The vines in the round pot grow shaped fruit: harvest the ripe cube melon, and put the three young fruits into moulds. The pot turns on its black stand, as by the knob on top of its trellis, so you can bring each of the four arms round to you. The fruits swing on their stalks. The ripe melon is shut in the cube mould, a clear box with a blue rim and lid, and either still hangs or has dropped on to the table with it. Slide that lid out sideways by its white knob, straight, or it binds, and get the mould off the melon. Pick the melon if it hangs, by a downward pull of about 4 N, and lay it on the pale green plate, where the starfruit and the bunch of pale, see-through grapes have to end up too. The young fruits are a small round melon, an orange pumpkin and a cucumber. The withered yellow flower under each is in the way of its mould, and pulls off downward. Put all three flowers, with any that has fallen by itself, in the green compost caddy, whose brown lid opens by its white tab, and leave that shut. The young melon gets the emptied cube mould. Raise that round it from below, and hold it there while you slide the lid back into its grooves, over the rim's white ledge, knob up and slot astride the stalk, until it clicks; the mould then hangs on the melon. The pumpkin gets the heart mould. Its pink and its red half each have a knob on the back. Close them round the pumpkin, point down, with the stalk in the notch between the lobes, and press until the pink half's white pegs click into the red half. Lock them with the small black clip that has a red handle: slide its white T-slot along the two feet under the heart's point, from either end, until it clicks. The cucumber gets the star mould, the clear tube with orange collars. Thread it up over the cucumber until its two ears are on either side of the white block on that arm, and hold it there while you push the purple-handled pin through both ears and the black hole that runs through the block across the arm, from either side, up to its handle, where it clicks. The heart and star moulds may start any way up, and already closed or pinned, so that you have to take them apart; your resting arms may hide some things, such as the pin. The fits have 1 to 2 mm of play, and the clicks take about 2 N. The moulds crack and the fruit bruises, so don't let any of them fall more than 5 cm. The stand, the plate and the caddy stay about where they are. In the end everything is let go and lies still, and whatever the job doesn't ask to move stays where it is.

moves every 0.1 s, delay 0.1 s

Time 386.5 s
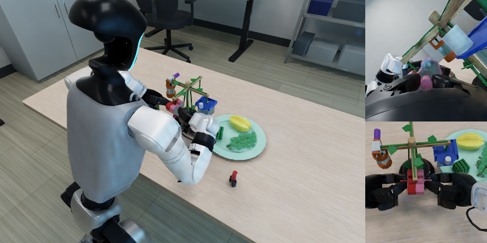C543 R497640414439483577548569554013e504632343 L485640423585484450546570554013e418626411

R498500499 L502500494
R498500499 L502500494
R497500499 L502500495
R497500499 L502500495
R498500499 L502500495
R498500499 L502500495
R498500499 L502500495
L501500495
L501499495
L501499495
L501499496
L501499496
L502499496
L502499496
L502499496
L502499496
L502499496
L502499496
L501499497
L501499497
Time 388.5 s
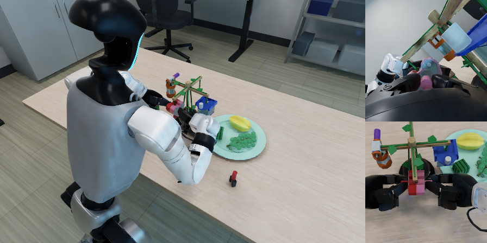C543 R497641413439483577548570554013e504632342 L485641423585484449546571554013e418626411

L501499497499501499527
L501499497499501499527
L501499497499501499522
L501499496499501499514
L501498496498501499511
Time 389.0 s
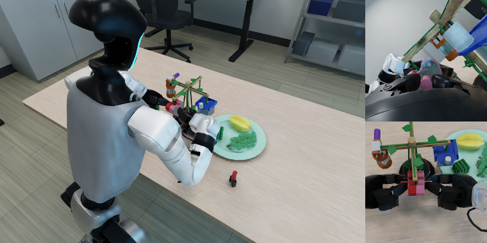C543 R496641413438482576546570554013e504632342 L485641423585484450545571554023e418626411

L501498495498502498509
L501498495498502498508
L501498495498502498508
L501498495498502499507
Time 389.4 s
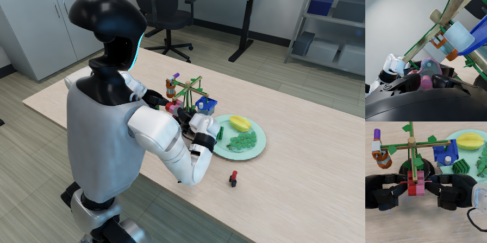C543 R496640413438482576546570555013e504632342 L485641423585484450545571555026e418626411

L501498495498502499507
R501501501 L501498495498502499507
R501501501 L501498495498502498507
R501501501 L501498495498502498507
R501501502 L501498495498502498507
R501501501 L501498495498502499507
R501501501 L501498495498502499507
R501501501 L501498495498502499507
R501501502 L497498498498502499507
R501501502 L493498502498502499507
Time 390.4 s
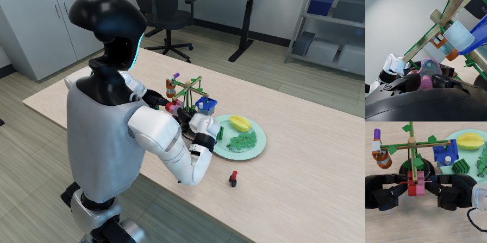C543 R496640413438481576546570555013e504632342 L485641423585484450545571554027e417626411

R502501502 L488498506500501499507
R503501501 L484500511501499499506
R504501501499502497491 L484502511507494500508
R505502501499502497491 L486503509511489501508
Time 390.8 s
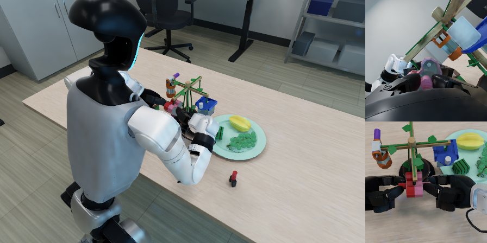C543 R495640413437480575544570556013e503632342 L482640424584481448548571552030e415625411

R505502500499506497491 L490502503515487501510
R505502500499509497491 L493501501517485500509
R504501499499514497491 L493502500519484500512
R505500498499518496491 L493502500520483501510
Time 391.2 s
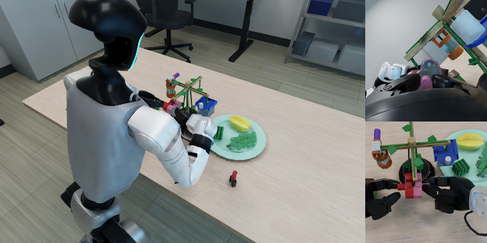C543 R494640413440481578547571553013e500633342 L478642423590488458539562567035e410627404

R504500497498520496491 L494502500520484501512
R505500497498520496491 L495502498520484501510
R504500498498520497491 L496504496520484502512
R504502498498520496491 L496503496520484502511
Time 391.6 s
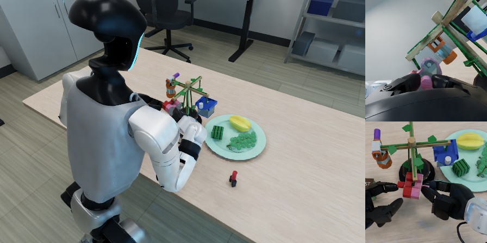C543 R493640412457481588556571543013e491636339 L477642422596495474525547585041e407630394

R502502498498519496491 L498503495520484502513
R502502498498519496491 L498502494519484501511
R502502499498513497491e490500494 L499501496513490501513e500501482
R503502500498507497491e502500494 L498500498508496501511e499499492
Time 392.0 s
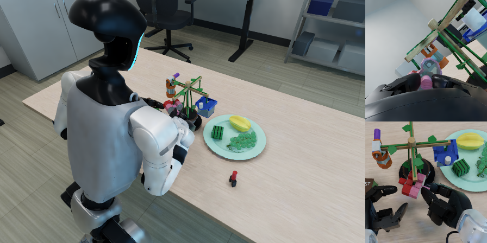C543 R493640411475482595564571530013e483636337 L476643420600499491509529595049e406631384

R502502500498502497491e510500495 L498501499503499502509e498499498
R500502500498507499491 L499503496507494502507
R500503499498507499491e497500496 L498503496506494502506e500500490
R501503499498506498491e500500495 L498503497505496502505e499499493
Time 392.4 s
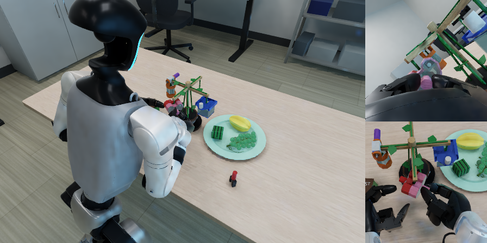C543 R492640411480482596566570527013e483636336 L477643419600499496504523597054e407631382

R502503498498509497491 L498504496508493502500
R501503498498508498491 L498504496507494502500
R502502498498506498491e496500498 L498503496505496502508e500499493
R502503498498508497491 L499503495508494503508
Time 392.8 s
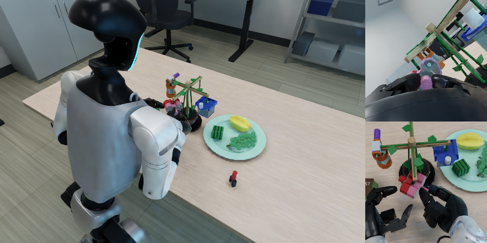C543 R492640411487482597567571523013e481636334 L477643418600499502498516599055e408631379

R501503498498507498491e497500497 L498504495507494503507e501500491
R501502498498506498491e501500497 L498503496505496502506e500499493
R501503498497507497491 L498503494507494502505
R501503498498507498491e498500498 L498503495506495502505e502499492
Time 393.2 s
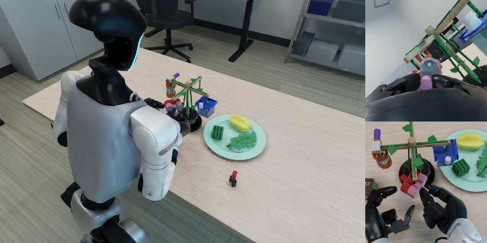C543 R492640411492482598569570518013e481636334 L477643418600499508493509599058e408632377

R501503499498506498491 L499503494505496502505
R502504498497504498491e502500498 L498503496503499502506e499499497
R502505497497505498491 L499503495504497502506
R501503498498504498491e499500498 L499502495503497502505e500499495
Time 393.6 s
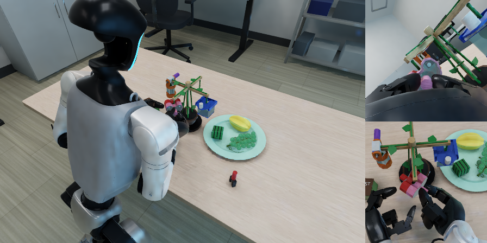C543 R491640411497482598569571515013e480636334 L478644417599499512488504599059e409632376

R501503498498506498491 L499503494505495502505
R501504498497505498491 L498502495504497502505
R502504497497504498491 L498502495503498501505
R502504497497502497491 L498502496
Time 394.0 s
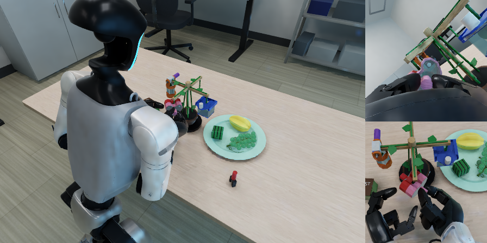C543 R491640411500482598569571513013e479636334 L478644417599498516484500599060e410632375

R502503497498502498491 L498502496
R502503497498502498491 L498502496
R502503497498502498491 L498502496
R502503498498502498491 L498502496
R501503498497502498491 L498502496
R501503498497502498491 L498502496
R501503498497502498491 L498502497
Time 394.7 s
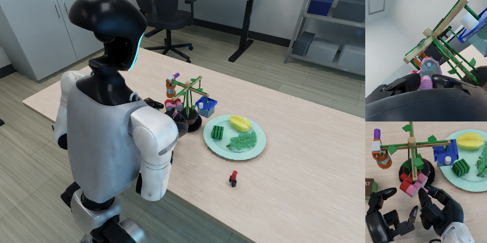C543 R491640411501482598570571512013e479636333 L478644417599498516484500599061e410632375

R501503498498501497491 L499501498
R501503498498501497491 L499501498
R501502498 L499501498
R501503498
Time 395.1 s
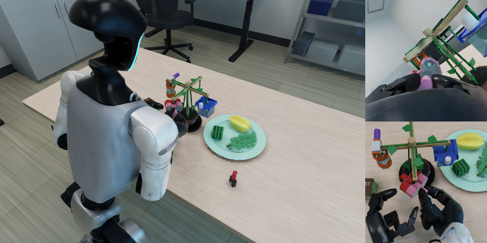C543 R491640411501482598570570512013e479636334 L478644416599499516484499599061e410632374

R501503498
R502502498
R501502498
R502502498
R502502498
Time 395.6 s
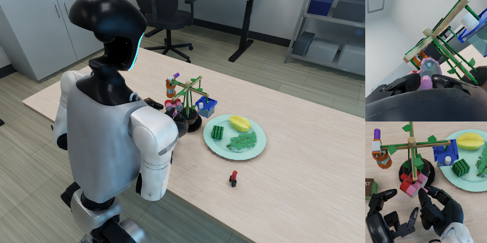C543 R491640411501483598571570512013e479636334 L477644416599499516484499599061e410632374

R501502498
R502502498
R502502498
R501502498
R501502498
R501502498
R501502498
R501502498
R502502498
R501501499
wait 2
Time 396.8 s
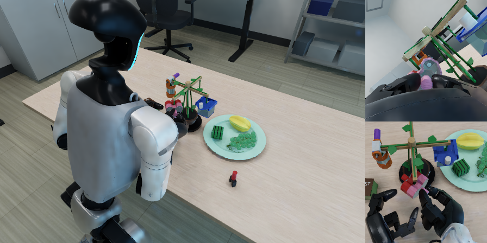C543 R491641411501484599571569511013e479636333 L477644416599499516484499599061e410632374

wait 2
R501500500
R502501500
R502501499
R503501499
R503501499500500501525
R502500500500500501525
R501500500500500500519
R500500500500500500513
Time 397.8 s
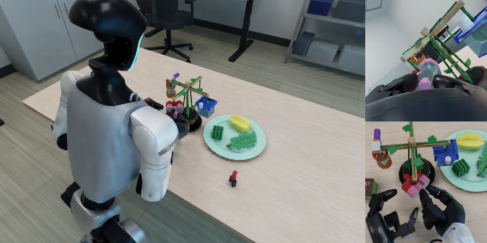C543 R492641410502484599572569510021e479636333 L477644416599499516484499599061e410632374

R500500500500500500509
R501500500500500500507
R501500500500500500506
R501500500500500500505
